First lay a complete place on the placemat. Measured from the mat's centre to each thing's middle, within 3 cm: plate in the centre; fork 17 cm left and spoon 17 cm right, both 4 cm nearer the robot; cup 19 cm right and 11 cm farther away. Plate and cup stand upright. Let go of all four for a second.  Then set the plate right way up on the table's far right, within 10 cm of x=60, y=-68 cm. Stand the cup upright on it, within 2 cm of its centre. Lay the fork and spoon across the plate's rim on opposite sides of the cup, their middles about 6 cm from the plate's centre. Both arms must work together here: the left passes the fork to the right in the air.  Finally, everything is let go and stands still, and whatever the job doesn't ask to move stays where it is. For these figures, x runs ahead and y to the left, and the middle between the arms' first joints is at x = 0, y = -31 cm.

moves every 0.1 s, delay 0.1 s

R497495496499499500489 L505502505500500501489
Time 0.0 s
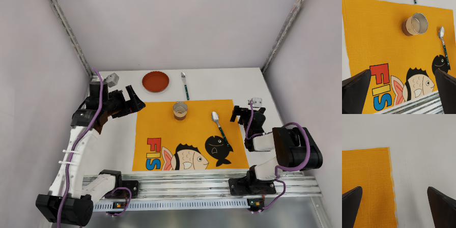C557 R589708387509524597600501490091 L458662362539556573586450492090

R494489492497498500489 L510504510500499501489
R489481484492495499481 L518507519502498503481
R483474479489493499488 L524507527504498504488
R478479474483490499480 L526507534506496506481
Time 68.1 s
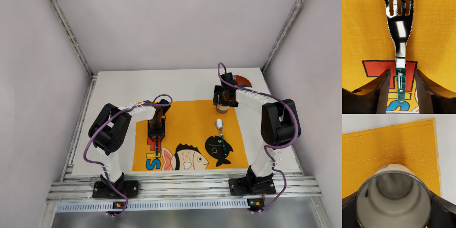C557 R566711400511583555599497484073 L476729355498600509600502503035

R499482505505500501500
R499486505504500501500
R499494503
hold
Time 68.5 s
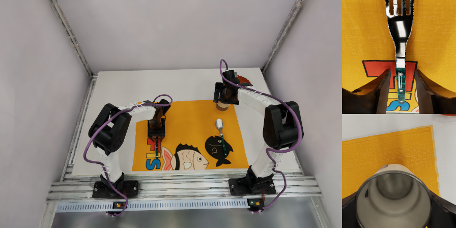C557 R566706402509580559599500485073 L476729355498600509600502503035

R500504499
R500504499
R500504499
R500504499
R500504499
R500504499
R500504499
R500504499
R500504499
R500503499
R500503499
R500503499
R500503499
R500503499
R500503499
R500503499
R504503505 L500499500500499500464
R508503511 L500499500500499500464
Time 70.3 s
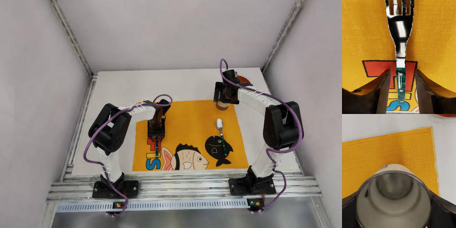C557 R566706402509580559599500485073 L476729355498600509600502503029

R515502520 L500499500500499500478
R520496530501499500500 L501500501500499500488
R522487539503498500500 L501499501500499500488
R522483542504497501500 L501499501500499500488
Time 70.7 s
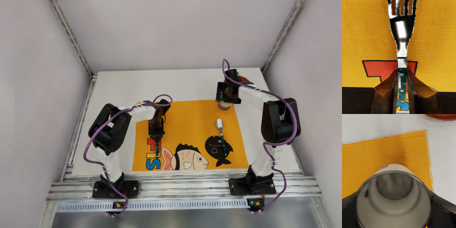C557 R571709406510582557599499484073 L476729355498600509600502503012

R521484540502496500500 L501495501
R521487536501496500500 L501491501
R521489534499496500500 L501483502
R521489532499496500500 L502474502
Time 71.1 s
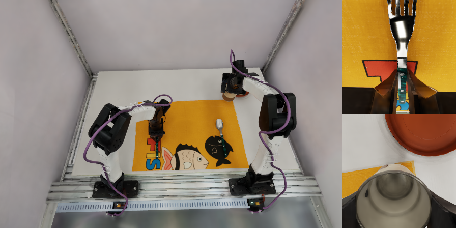C557 R578706419509580559599500485073 L476729355498600509600502504012

R522489533499496500500 L505463506
R522489532500496500500 L508455508
R522491531499496501500 L507462507
R522492531499496501500 L504473503
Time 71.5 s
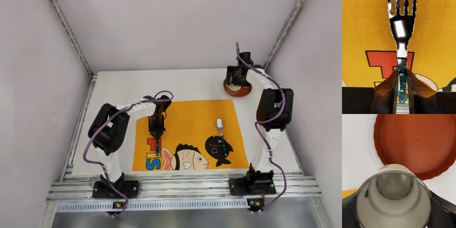C557 R586704431509580560599499487073 L477722357497600508600502504012

R522494531499496501500 L500484498
R522496530499496500500 L500489497
R520503527498496500500 L502489500
R518508524498497501500 L503489502503500499490
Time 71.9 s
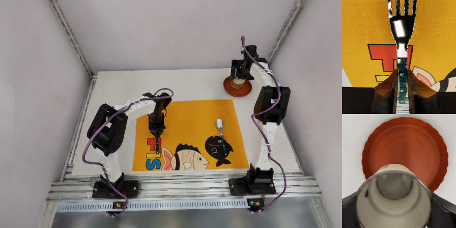C557 R594704442508579561599499488073 L477719356497600507600503504012

R511508514497497501500 L503491504503500498490
R504513504497498501500 L503494503
R500513499498498501500 L502499501
R498511500 L501501500
